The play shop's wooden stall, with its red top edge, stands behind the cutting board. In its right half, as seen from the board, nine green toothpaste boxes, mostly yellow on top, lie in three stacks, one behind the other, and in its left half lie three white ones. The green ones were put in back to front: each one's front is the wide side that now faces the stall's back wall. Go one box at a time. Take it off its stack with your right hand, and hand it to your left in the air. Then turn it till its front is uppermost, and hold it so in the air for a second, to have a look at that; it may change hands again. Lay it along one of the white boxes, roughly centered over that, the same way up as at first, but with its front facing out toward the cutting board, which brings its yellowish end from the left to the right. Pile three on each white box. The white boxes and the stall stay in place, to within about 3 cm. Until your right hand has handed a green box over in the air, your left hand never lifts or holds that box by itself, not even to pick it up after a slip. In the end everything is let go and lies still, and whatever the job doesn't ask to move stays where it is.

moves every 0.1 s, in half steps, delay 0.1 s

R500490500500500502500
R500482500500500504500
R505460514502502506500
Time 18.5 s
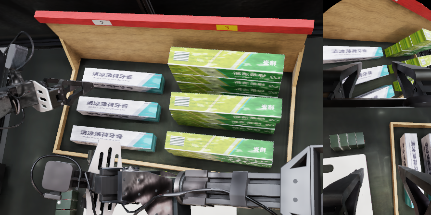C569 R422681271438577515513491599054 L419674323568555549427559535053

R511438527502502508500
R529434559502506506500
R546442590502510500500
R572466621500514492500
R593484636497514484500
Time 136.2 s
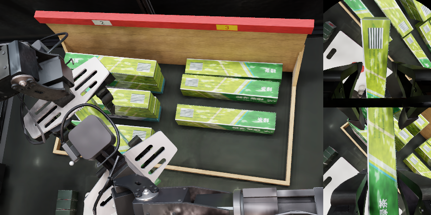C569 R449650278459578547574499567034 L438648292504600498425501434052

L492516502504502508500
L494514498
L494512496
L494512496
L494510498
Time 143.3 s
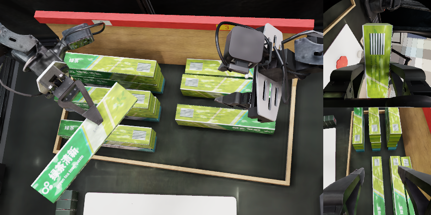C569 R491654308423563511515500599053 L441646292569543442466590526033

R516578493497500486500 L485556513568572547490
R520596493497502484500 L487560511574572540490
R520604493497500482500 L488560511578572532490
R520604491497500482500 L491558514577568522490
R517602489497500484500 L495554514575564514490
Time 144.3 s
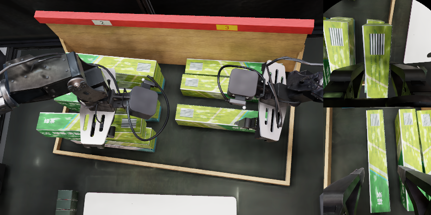C569 R499692307439578509516501599053 L435676297496599490507510599033

R500508494 L506502506517510489490
R498502494 L506502506512504489490
R498500494 L506504506508502490490
R498500494 L506504504508500492490
R498500494 L506506502506500492490
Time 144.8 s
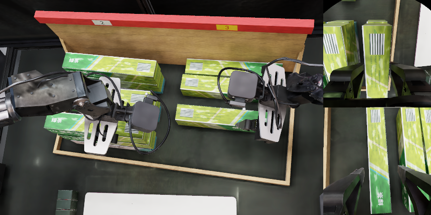C569 R499693307439579509516501599053 L434683298497600498513503599033

R498500496 L506506502506500494490
L508502502506500494490
L506500502506500494490
L506498504504500496490
L506496502504500496520
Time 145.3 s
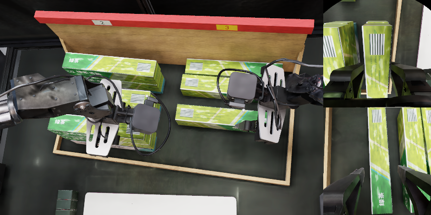C569 R499693306439579508515501599053 L434686298498600498514502599033

L506494502504500496520
L506494502504500496514
L506494502504500496500
L504494500
L502492500
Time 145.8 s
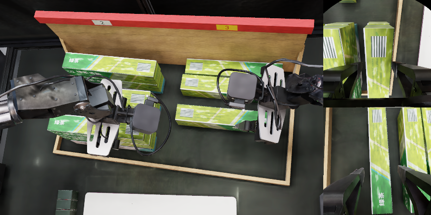C569 R499693306439579508515501599053 L435686298499600499514501599052

L502492500
L502492500
L502492500
L502492500
L500494500
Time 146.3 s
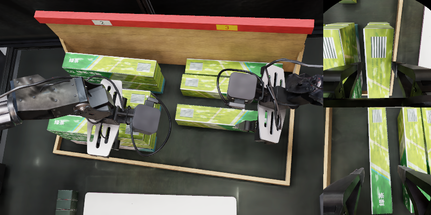C569 R499693306439579508515501599053 L435686298500600500514500599052

L502496500
hold
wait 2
R502506498 L500490502
R500508498 L500482500
R500522498 L502460502
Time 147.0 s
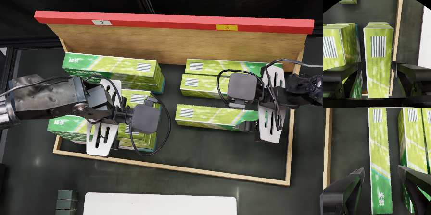C569 R499694306439579508514500599053 L435685298500600500514500599052

R502532498 L506442502
R502542498 L508428500502492498500
R502546498 L508424498502486498500
R502546498 L512428493502468498500
R502542498 L512436489502454498500
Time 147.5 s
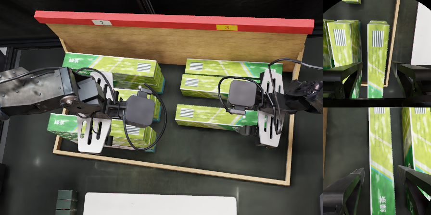C569 R499701306439579509513499599053 L435673297499600500506500600052

R502532500 L513436483502434498500
R500522500 L517434481502422498500
R500512500 L517430479502408498500
R502508498 L519432477502398498500
R502504496 L517436479500390500500
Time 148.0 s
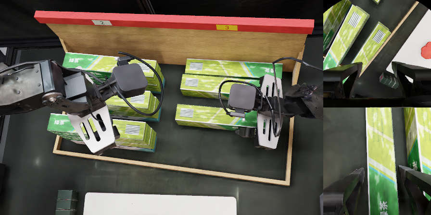C569 R499707306439579509515500599053 L437659293501600501447500585052

R502502498 L517440479498386500500
L517450481490384498500
L517458483486386499500
L513468489480390497500
L512476493478396497500
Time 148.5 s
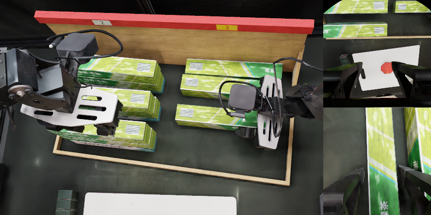C569 R499707306439579509515500599053 L440644287505600497400505507052

R500500500500500500471 L508484504476406497500
R500500500500500500471 L504482508474416495500
R500500500500500500482 L500488508476434495500
R500500500500500500490 L498498508480446497500
R500500500500500500491 L498504506486466501500
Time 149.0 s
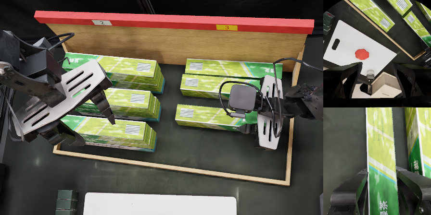C569 R499707306439579509515500599034 L442640286515598485418503442052

R500500498500500500492 L498506506490482500500
R500502500500500500492 L496508506494492502500
L496508508
L496506506
L496506508
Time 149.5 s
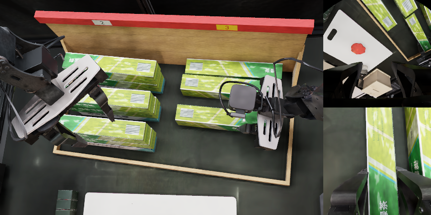C569 R499707306439579509515500599033 L442640286518597482425501433052

L496506508
L498506506
L498506504
L500504500
L500506500
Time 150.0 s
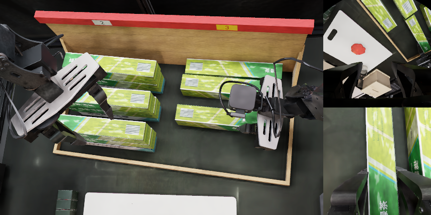C569 R499707306439579509515500599033 L441640287517597481426500433052

L500504500
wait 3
R500482500
R502466500
R498424500
R494386504
R484350505506502504490
R478330501508504502490
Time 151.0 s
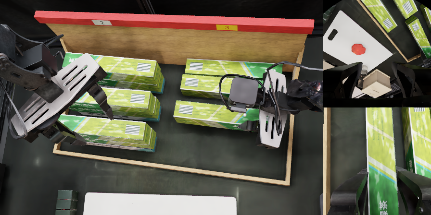C569 R500695304440580508517504598033 L441640287517597481426500433052

R455324486508510502490
R439322477508516502490
R414340466510524502490
R402358461512530503490
R386396455514534505490
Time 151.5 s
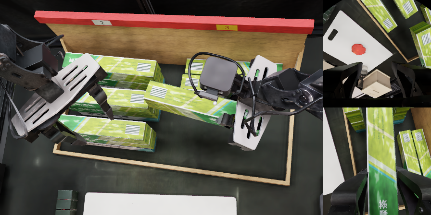C569 R489662298443581516533505594033 L441640287517597481426500433052

R380426452514538505490
R378450452514538505490
R375462450514536505490
R386464457512534505490
R394466461510532508490
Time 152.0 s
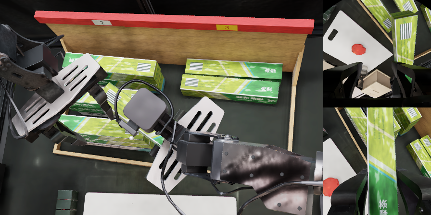C569 R465655285453581535561501579033 L441640287517597481426500433052

R416466470508528508490
R431468477508522508490
R455466490506514508490
R472468495504506510490
R484468503504502510490
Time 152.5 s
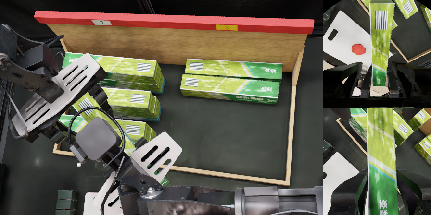C569 R451654278462580545574497568033 L441640287517597481426500433052

R486468505504502510490
R488468503502502510490
R488468501502500510490
R488468501502500510490
R488468501502500510490
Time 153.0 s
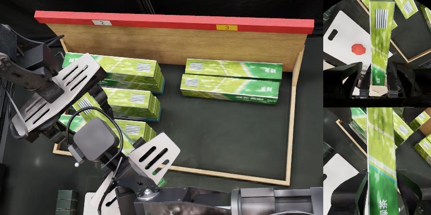C569 R450654278462580546574497567033 L441640287517597481426500433052

R492474500502500508490
R496482500
R498484500
R498490502
R498492500
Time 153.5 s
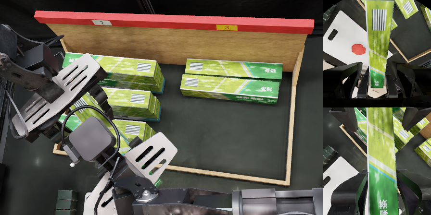C569 R449651278459578547574499567033 L441640287517597481426500433052

hold
hold
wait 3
L498508502504502502500
L496514506508502506500
L491528512515502513500
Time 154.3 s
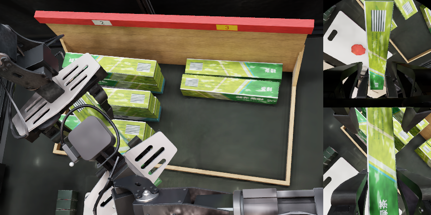C569 R449650278459578547574499567033 L441641288517597482426500432052

L487540515519504517500
L483544513521506519500
L481546513523504521500
L487538511519504517500
L488530507513502513500
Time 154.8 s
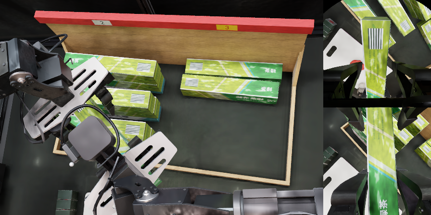C569 R449650278459578547574499567033 L438649292504600496426500433052

L494516502508502508500
L496508500504502504500
L498504498
L498504496
L498504496
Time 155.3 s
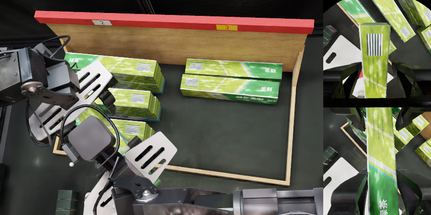C569 R449650278459578547574499567033 L437651293500600500425500434052

L498502496
L500500496502502500471
L500498498500500500471
L500498498500500500483
L500498500500500500490
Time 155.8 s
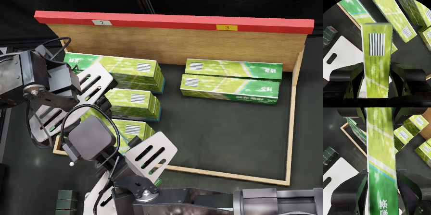C569 R449650278459578547575499567033 L437652292499600500425500434033

L500498500500500500491
L502498500500500498491
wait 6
R500502500500500500521
R500500500500500500521
R500500500500500500515
L496498500
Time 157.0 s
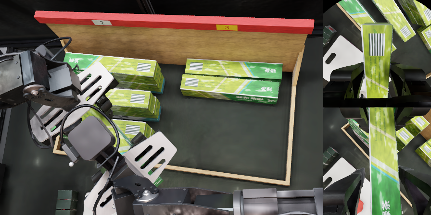C569 R449650278458578547574499567052 L438652293500600500425501434033

L496498500
L496498498
hold
R504490498
R508478494
R516460491
R524448493
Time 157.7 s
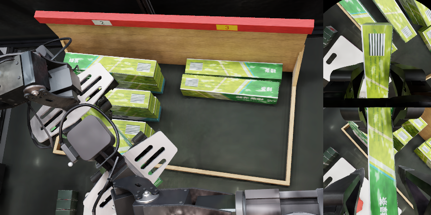C569 R450648278458578547574499567052 L437652292500600500425500434033

R534458502500496502500 L500496500500506500490
R543472514500492502500 L500498500500510500490
R552500532500486502500 L502496500502522498490
R560522547500484502500 L506494500502532496490
R567536561500480504500 L508490502507544486490
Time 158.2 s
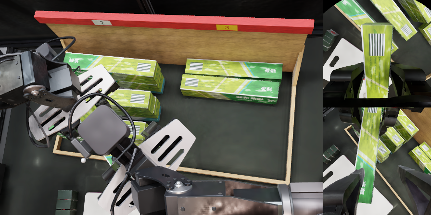C569 R458639279452576544568500573052 L437652292499600500419500442033

R571542565502476506500 L512484501513552475490
R575546564502472508500 L516480499516558459490
R577548564500472508500 L518478499517562447490
R577548564498472508500 L522476499513562431490
R573548563496474510500 L522476501506560422490
